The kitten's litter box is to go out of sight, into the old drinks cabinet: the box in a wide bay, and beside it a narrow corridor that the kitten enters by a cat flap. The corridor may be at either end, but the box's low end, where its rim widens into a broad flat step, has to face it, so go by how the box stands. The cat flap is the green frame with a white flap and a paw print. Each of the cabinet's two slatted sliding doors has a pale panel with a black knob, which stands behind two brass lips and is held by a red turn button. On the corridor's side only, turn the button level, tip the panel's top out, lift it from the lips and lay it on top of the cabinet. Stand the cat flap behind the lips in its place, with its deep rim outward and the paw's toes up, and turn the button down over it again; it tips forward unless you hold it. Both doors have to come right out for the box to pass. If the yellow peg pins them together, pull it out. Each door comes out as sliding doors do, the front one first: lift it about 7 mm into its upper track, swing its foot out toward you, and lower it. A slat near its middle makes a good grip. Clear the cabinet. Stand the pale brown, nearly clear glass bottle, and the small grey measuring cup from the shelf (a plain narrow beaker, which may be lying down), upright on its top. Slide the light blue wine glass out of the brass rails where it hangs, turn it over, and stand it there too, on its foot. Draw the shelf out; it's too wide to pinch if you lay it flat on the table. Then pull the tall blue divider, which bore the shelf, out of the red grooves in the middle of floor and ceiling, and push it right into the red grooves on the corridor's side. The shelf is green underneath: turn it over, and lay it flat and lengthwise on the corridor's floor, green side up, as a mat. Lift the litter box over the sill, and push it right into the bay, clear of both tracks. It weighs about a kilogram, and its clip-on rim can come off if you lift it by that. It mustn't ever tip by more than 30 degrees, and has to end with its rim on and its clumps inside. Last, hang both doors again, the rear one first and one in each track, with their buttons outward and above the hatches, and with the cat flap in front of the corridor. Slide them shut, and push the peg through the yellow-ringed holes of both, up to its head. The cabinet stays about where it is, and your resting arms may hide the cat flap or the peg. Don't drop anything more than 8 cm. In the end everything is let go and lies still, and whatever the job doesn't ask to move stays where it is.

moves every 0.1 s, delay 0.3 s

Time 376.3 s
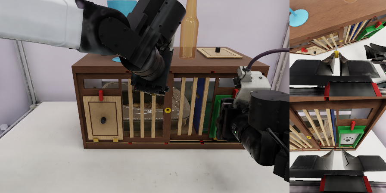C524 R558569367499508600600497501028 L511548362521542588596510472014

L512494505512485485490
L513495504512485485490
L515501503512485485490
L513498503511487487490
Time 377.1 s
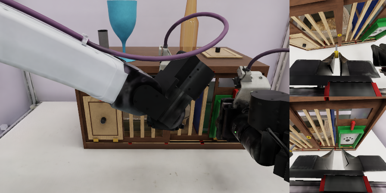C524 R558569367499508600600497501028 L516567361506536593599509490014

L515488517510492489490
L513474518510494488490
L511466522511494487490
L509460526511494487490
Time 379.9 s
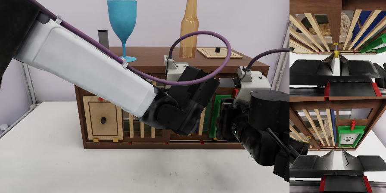C524 R558569367499508600600497501028 L522571374498526597600501502014

L499507498498501502490
L499506498
L500506499
L500505499
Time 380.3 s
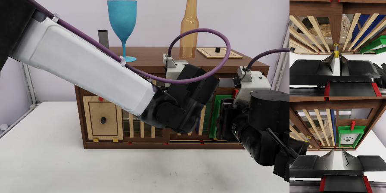C524 R558569367499508600600497501028 L521571374498526597600500502014

L500504499
L500504499
L500504500
L501504501
L501503503
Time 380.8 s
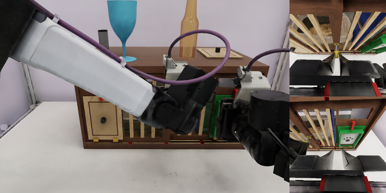C524 R558569367499508600600497501028 L521571374498526597600501502014

L502502505
L501502506
L501502508500499501490
L500502508
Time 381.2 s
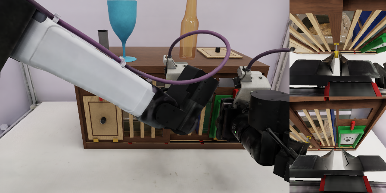C524 R558569367499508600600497501028 L521571373498527596600501501014

L501502507
L502501506
L502501506
L502501506
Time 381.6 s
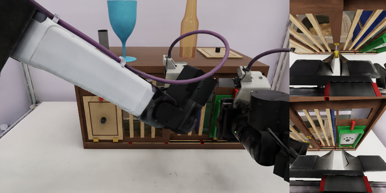C524 R558569367499508600600497501028 L521572374498527596600502501014

L503501506
L503500504
L501500502
L500500501
hold
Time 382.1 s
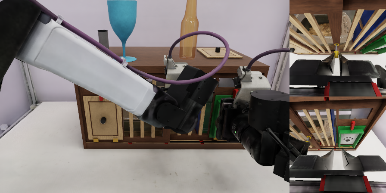C524 R558569367499508600600497501028 L521572375498527596600502502014

hold
L500500502
L500501504
L499501506
L499502508
L499502509
L499502510
L500502509
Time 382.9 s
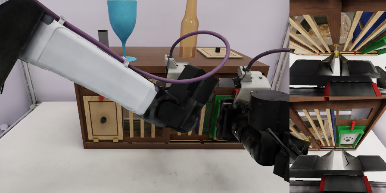C524 R558569367499508600600497501028 L521572376497527596600503502014

L499502509500500499490
L499501511
L498500513
L498499514501499499490
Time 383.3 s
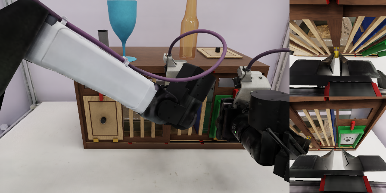C524 R558569367499508600600497501028 L521571378497526596600502503014

L497499514
L497499511
L497499510
L497499510501498497490
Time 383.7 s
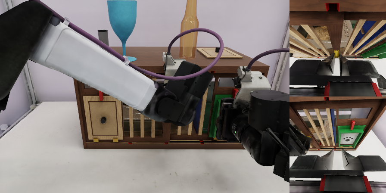C524 R558569367499508600600497501028 L521571381497526596600502503014

L497500510501498497490
L497499510501498497490
L498501507
L499502505500499498490
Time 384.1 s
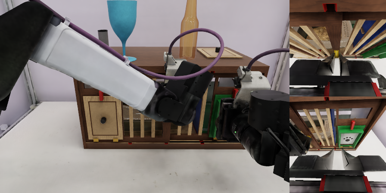C524 R558569367499508600600497501028 L521571381497526596600503502014

L500503503500500499490
L501505500499500499490
L501505500
L501505500
L501505500
L501505500
L501505500
L500505500
L501505500
L500504500
L500504500
L501504500
L501504500
L501504500
L501504500
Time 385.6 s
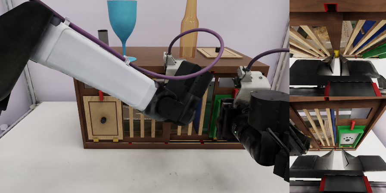C524 R558569367499508600600497501028 L521571381497526596600502502014

L500504500
L499503504500500499490
L498501508501499498490
L496501511
L494501514501498498490
L495501513501498498490
L495501513501498498490
L495501513501498498490
L495501513501498498490
L497504508500500499490
L499506503499501500490
L499506504499501500520
L499506504499501500520
L499506504500500500519
hold
L503491498502501498500
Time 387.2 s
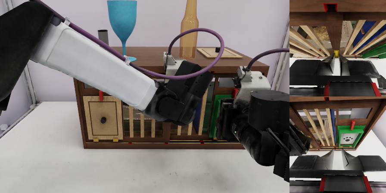C524 R558569367499508600600497501028 L521572381497527596600503503023

L503490498502501497500
L502491498502501498500
L502491497
L501492497
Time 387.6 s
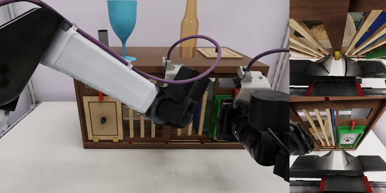C524 R558569367499508600600497501028 L520575383496528596600504503034

L498492487500500500500
L494491478500498500500
L493488467
L492487461500498502500
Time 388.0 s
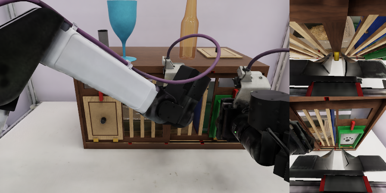C524 R558569367499508600600497501028 L521574383496527596600502503034

L483487459501497503500
L475487462501497504500
L473490471501496504500
L472490477501496504500
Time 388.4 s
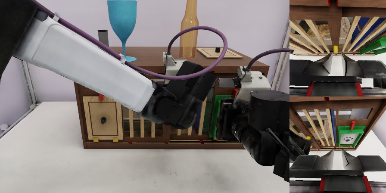C524 R558569367499508600600497501028 L522569374500527596600499500034

L475493481501496504500
L475498481501496505500
L478499483501496505500
L480499486501497505500
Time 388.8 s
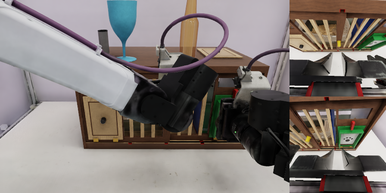C524 R558569367499508600600497501028 L517564365501525597600498499034

L483501490500497505500
L484502492500497505500
L486502492500497504500
L485503491500497505500
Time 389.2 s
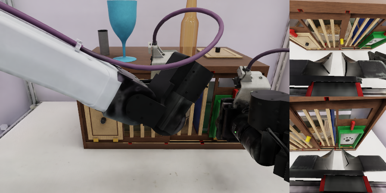C524 R558569367499508600600497501028 L513561360501524597600499499034

L485502490500497504500
L486501491500497504500
L487502493500497504500
L488504496500497505500
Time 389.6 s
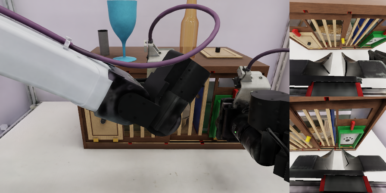C524 R558569367499508600600497501028 L512560358502524597600498499034

L489507497500497506500
L490508498500497506500
L490507498500497506500
L491506498500497505500
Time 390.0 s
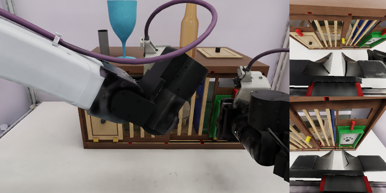C524 R558569367499508600600497501028 L511559357502524597600497499034

L492505498500497505500
L494504499500498503500
L497503500
L499503500
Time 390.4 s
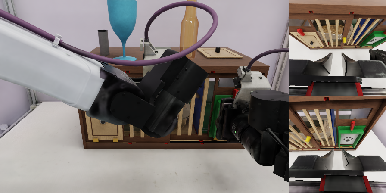C524 R558569367499508600600497501028 L509560357500524597600500500034

hold
hold
hold
hold
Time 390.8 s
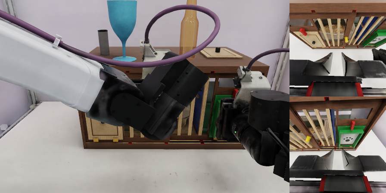C524 R558569367499508600600497501028 L508560356498523597600502501034

hold
hold
hold
hold
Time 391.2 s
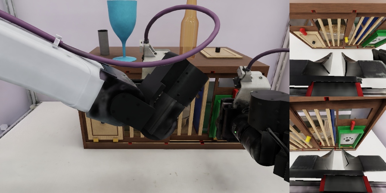C524 R558569367499508600600497501028 L508560356498523597600502502034

hold
hold
hold
hold
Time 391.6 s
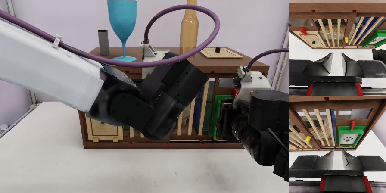C524 R558569367499508600600497501028 L508560356498523597600502502034

hold
hold
hold
hold
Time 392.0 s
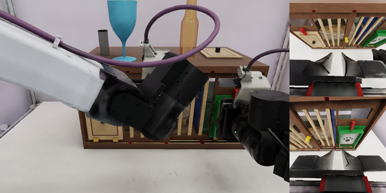C524 R558569367499508600600497501028 L508560356498523597600502502034

done
